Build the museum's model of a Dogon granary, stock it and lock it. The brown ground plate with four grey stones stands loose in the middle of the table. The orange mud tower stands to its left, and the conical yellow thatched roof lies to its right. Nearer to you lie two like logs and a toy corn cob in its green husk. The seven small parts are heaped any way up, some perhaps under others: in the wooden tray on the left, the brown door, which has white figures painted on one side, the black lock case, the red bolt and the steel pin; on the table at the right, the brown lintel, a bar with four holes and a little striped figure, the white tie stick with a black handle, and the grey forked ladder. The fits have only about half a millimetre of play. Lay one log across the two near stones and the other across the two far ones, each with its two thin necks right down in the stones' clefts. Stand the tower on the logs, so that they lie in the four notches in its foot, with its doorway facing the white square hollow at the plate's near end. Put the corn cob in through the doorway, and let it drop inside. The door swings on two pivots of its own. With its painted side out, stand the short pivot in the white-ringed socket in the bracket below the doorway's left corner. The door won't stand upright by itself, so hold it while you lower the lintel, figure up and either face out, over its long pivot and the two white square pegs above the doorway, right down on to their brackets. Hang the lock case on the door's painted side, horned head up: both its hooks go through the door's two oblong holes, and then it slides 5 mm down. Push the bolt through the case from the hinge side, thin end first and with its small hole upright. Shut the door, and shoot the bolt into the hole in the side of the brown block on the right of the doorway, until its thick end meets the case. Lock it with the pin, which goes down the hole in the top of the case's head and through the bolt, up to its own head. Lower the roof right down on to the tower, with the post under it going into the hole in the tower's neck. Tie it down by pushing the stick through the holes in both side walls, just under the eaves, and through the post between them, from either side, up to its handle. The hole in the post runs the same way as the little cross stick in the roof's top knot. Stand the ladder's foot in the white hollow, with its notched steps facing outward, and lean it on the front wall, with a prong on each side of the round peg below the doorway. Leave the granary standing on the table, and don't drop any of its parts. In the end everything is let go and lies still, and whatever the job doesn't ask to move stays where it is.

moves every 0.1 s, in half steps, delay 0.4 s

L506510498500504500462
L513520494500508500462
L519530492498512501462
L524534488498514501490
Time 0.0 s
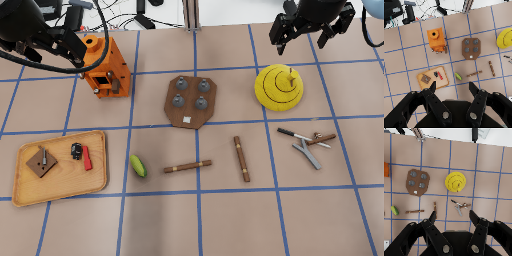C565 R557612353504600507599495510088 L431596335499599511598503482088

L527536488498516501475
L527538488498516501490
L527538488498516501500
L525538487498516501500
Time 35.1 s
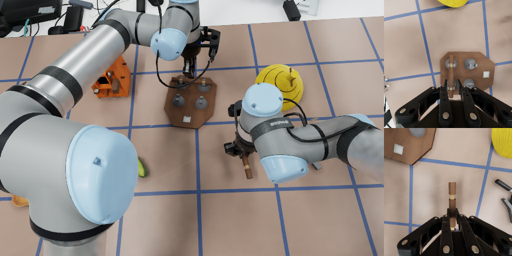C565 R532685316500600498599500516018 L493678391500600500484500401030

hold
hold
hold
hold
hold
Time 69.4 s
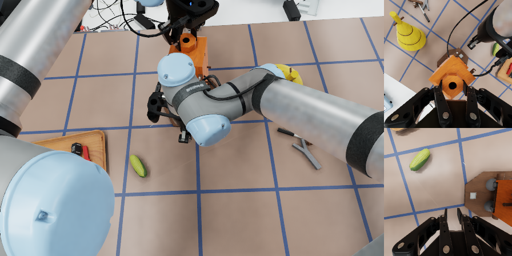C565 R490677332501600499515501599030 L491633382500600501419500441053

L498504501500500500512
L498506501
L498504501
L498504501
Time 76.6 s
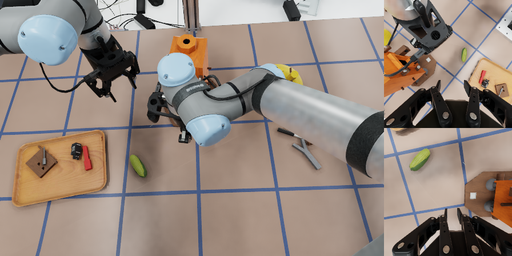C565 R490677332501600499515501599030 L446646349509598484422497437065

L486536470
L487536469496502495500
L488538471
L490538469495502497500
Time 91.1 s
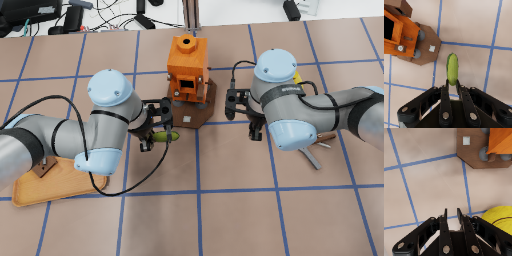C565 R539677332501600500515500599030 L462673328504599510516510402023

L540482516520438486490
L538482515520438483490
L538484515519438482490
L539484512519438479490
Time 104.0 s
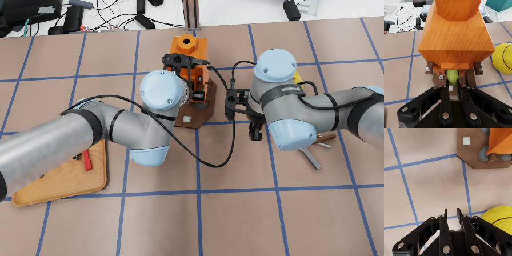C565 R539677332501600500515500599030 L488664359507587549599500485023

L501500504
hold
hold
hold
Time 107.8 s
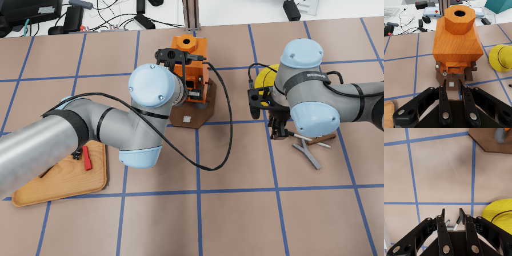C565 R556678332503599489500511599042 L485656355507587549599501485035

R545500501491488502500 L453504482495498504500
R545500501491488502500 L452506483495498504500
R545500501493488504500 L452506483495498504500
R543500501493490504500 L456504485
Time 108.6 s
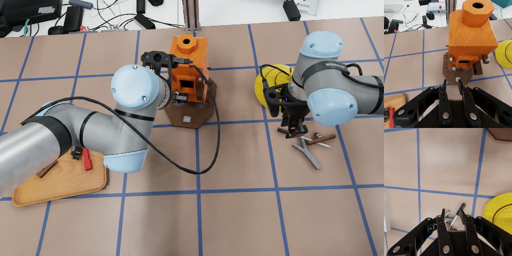C565 R567678332502598483490518598042 L476655351504589546599503486035

R544500500493488504500 L453508484494498502500
R545500501493488504500 L452508483494498502500
R545500501491488505500 L452508483494496502500
R541500502494490505500 L457506483495498504500
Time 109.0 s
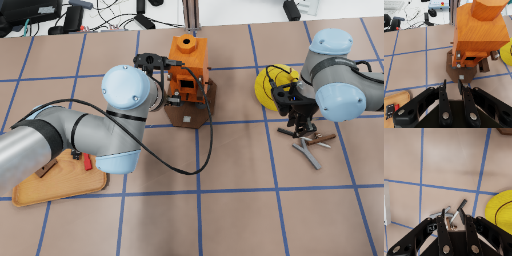C565 R572678332501598480485520597042 L471656349502590544599504487035

R540502501494490505500 L457506483495496504500
R541502499494490505500 L457508483495498504500
R543502501492490506500 L456508485494496502500
R544502500492490506500 L453508484494496502500
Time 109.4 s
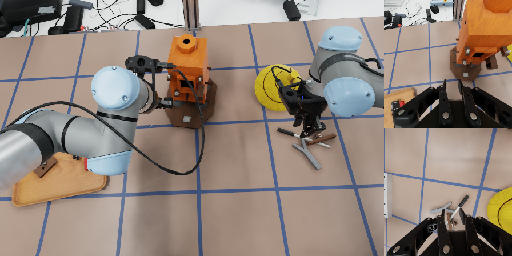C565 R577678332501597476480523595042 L465657348501591541599504488035

R545500501492490506500 L453510484494496502500
R545500501492490506500 L453510484494498502500
R545500501492490506500 L453510484494498502500
R543500501494490505500 L457508486
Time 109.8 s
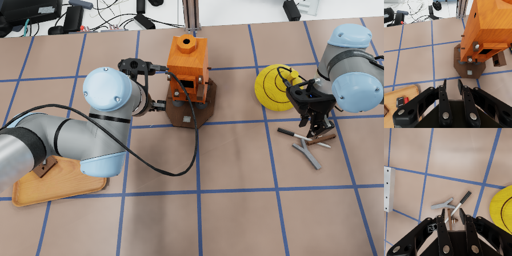C565 R582678332500597474476525594042 L460658346499592539599506489035

R531500500495492504500 L457508486496498501508
R521500500497494503500 L456508485496496501508
R511500501 L456510485494496502508
R506500501 L455510483494496502508
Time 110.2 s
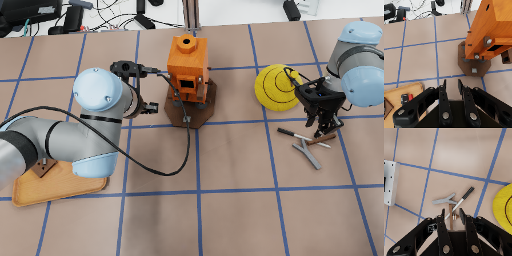C565 R587679332498596471471528592042 L454660344498593537599506490035

L455510483493496501500
L455510483493496501500
L455510483493496501500
L459508485496496501500
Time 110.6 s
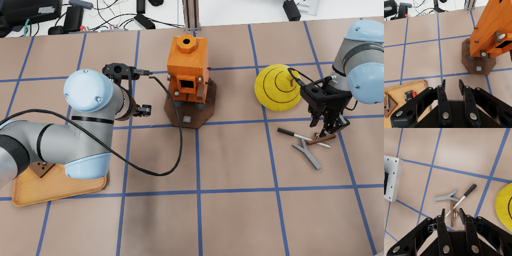C565 R590679331498595469468529590042 L449661343497594535599507491041

L459508485496496501500
L457510486496496501500
L456510485493496501500
L453510484493496501500
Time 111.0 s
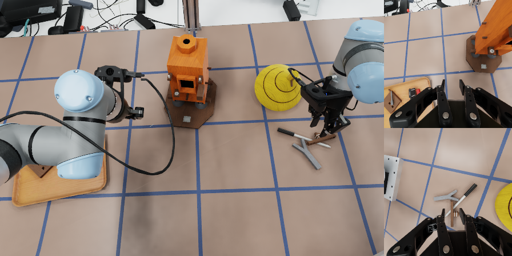C565 R590679332498595469468529590042 L443662341496595532599507493043

L453510484493496501500
L453510484493496501500
L453510484494496499500
L459510485496496501500
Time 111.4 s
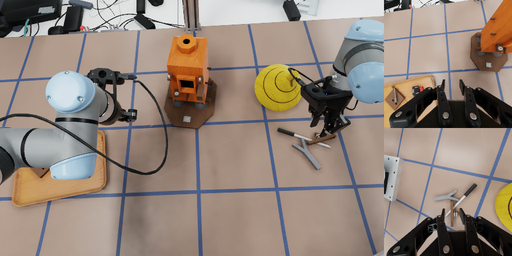C565 R590679332498595469468529590042 L438664340495595530600507494043

L459510485494496499500
L459510485494496499500
L456510485494494499500
L456510485494494499500
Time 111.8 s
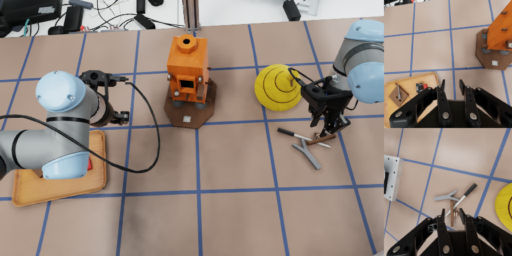C565 R590679332498595469468529590042 L433665338494596527600507496043

L453510484494494499500
L453510484493494501500
L453510484493496501500
L459510485494496499500
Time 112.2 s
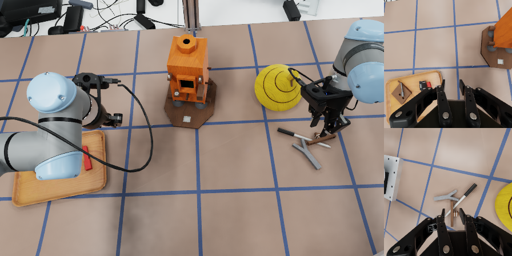C565 R590679332498595469468529590042 L428666336493597525600507498043

L459510485494496499500
L459510485494496499500
L457510486494494499500
L456510485494494499500
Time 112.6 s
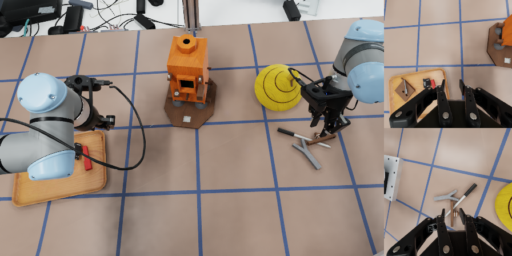C565 R590679332498595469468529590042 L422668335493597522600507500043

L454510486494494499500
L454510486494494499500
L453510484494494499500
L459510485494494499500
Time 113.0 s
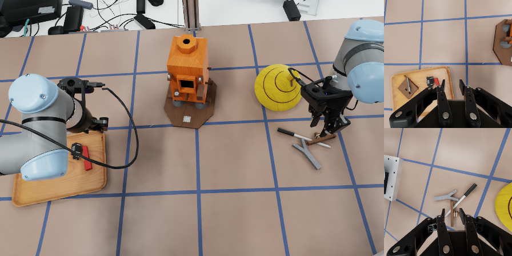C565 R590679332498595469468529590042 L417669333493598520600507501043

L459510485494494499500
L459508485495494497500
L457508486495494497500
L456508485495494497500
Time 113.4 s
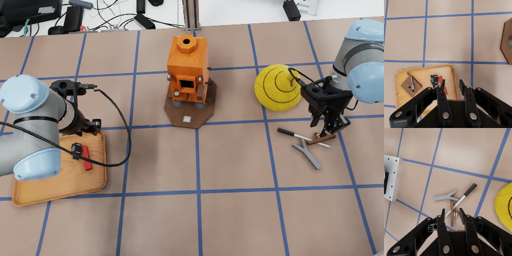C565 R590679332498595469468529590042 L411670332492598517600507504043

L454510486493494498500
L453510484494494499500
L453510484494494499500
L457510486496494498500
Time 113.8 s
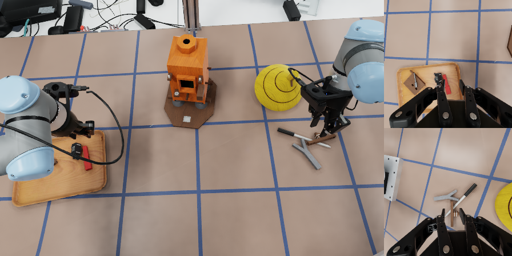C565 R590679332498595469468529590042 L406672330493599514600506506043

L459510485496494498500
L459510485495494497500
L459510485495494497500
L456512485495494497500
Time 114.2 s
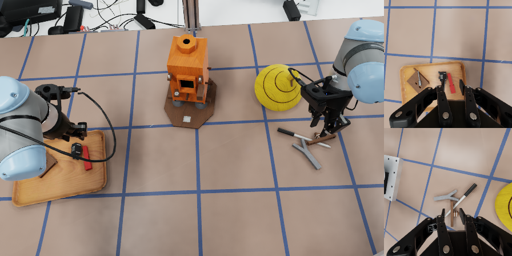C565 R590679332498595469468529590042 L401672328493599512599506509043

L456512485495494497500
L453512484495492497500
L455512483493492498500
L459510485493494498500
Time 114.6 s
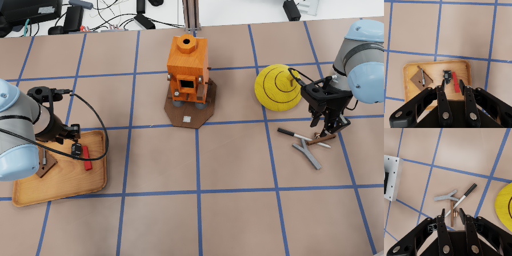C565 R590679332498595469468529590042 L395674327494599510599505511043

L459510485495494497500
L457508486496494498500
L456508488496494498500
L454508486495492497500
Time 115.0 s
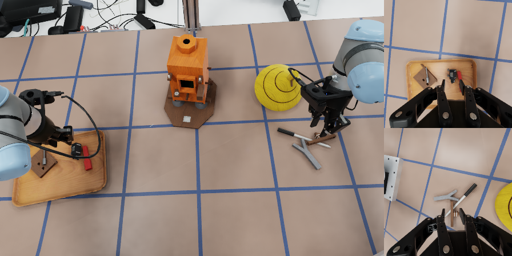C565 R590679332498595469468529590042 L390675325495600507599504514043

L454508486495492497500
L454508486495492497500
L454508486496492495500
L457508486497494497500
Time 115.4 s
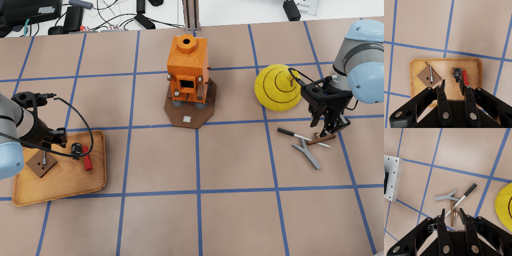C565 R590679332498595469468529590042 L385676323495600505599504516043

L460508486497494497500
L464508488497494497500
L467506489497494497500
L470506489497496497500
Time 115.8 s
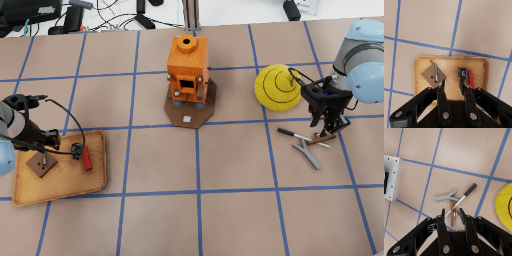C565 R590679332498595469468529590042 L379677322497600503598503520043

L473504489
L475504492497496497500
L478504492
L479504494
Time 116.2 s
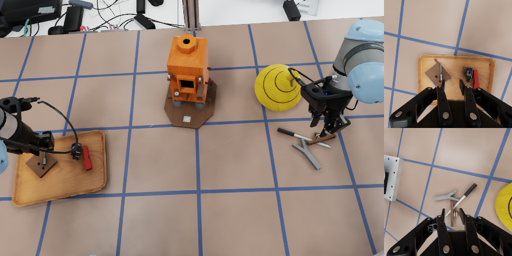C565 R590679332498595469468529590042 L375678320498600502597502522043

L482504494
L482502494499496498500
L485502494
L486502496
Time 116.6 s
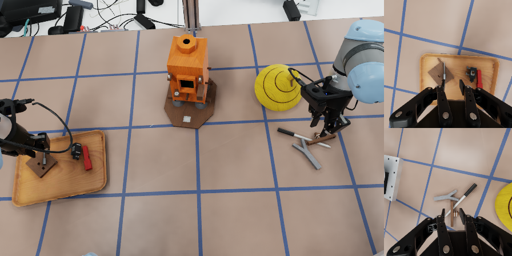C565 R590679332498595469468529590042 L372679319499600501597501524043

L489502496
L489502496
L490502498
L490502498499498498500
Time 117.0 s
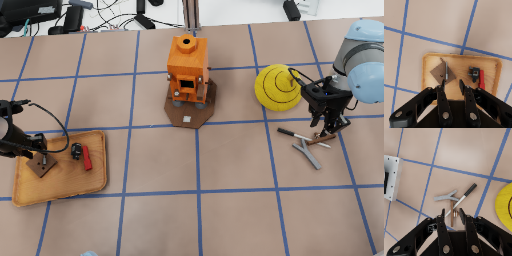C565 R590679332498595469468529590042 L370679318499600500597501525043

L492502496
L492500496
L493500498
L493500498
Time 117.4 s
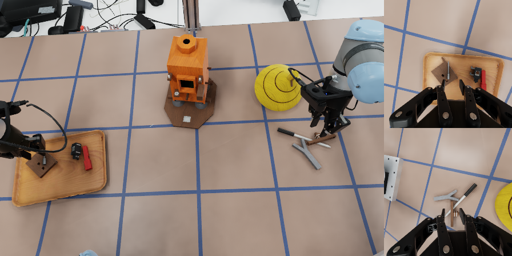C565 R590679332498595469468529590042 L368679318500600500597500526043

L493500498
L493502498
L493502498500498500500
L492502496
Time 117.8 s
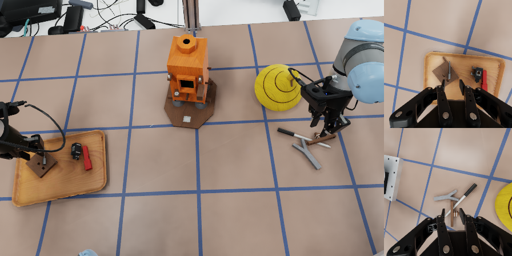C565 R590679332498595469468529590042 L367679317500600500597500526043

L493502498
L494500499
hold
hold
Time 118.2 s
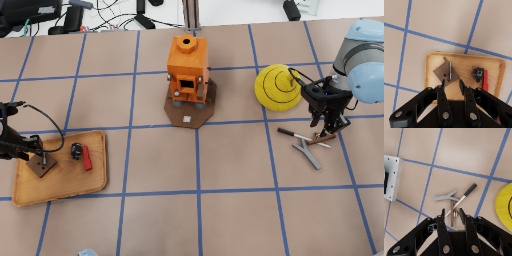C565 R590679332498595469468529590042 L367680317500600499596500526043

hold
hold
R502512499502500499484 L500510500500500500483
R505524496503500497484 L500520500500500500483
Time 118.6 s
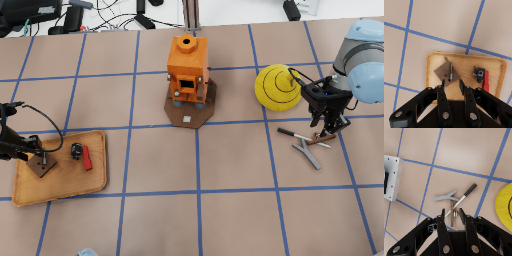C565 R590679332498595469468529590042 L366680317500600499596500527043

R506536495503500497484 L500530500500500500483
R508544494505500496490 L502538499
R508548491 L502542499500500500495
R506540492 L502534499
R506540492 L502536499
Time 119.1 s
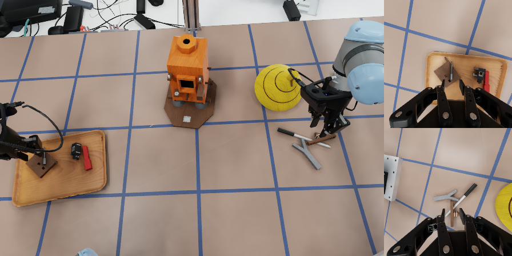C565 R590679331498595470468528590035 L366680317500600500596500527037

R505540491502500499500 L503538497
R504544489 L503540497
R504542489 L503538497
R501540489 L503536497
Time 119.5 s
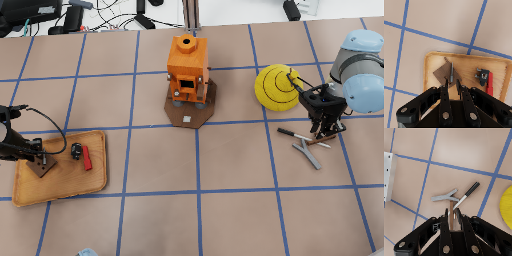C565 R591684331499596471468527591026 L366685317500600500596500527026

R501540489 L502534499
R501530492 L502526499
R502522493 L502518499
R502514496 L502512499
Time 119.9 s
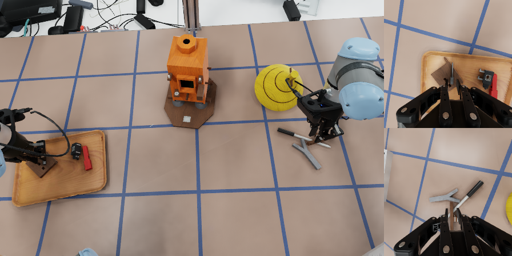C565 R591689330500596472468527591026 L366689317500600500596500527026

R502508499 L503506497
R502504499500502500474 L502504499500500500474
R502504499500502500474 L502500499500500500474
R502502499500502500474 L502500499500500500474
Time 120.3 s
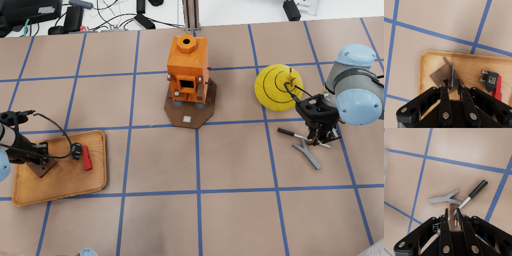C565 R591692329500596472468527591026 L366692317500600500596500527026

hold
R500502500500500500489 L500498500500500500486
R500500500500500500490 L500498500500500500491
R500500500500500500490 L500498500500500500491
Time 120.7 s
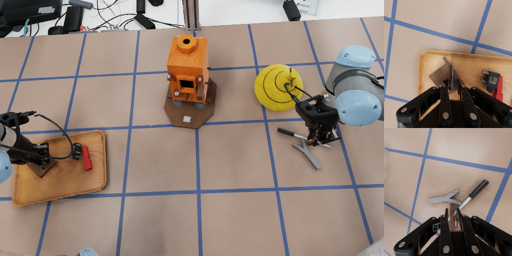C565 R591693328500596472468527591019 L366693317500600500596500527020

R500500500500500500490 L500498500500500500491
hold
hold
hold
